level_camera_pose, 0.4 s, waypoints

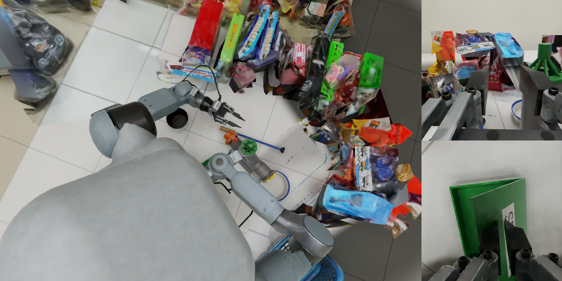R 38 1076 40, 0 100 0, 51 0 -86, 8. L 129 905 225, 85 -12 -51, -51 0 -86, 33. Camera 1191, 0 99 16, 100 0 0
R510769260500600500551500414008 L532726306585488449449500414033

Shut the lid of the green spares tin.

R504778267500600500551500414000 L532726306585488449449500414034
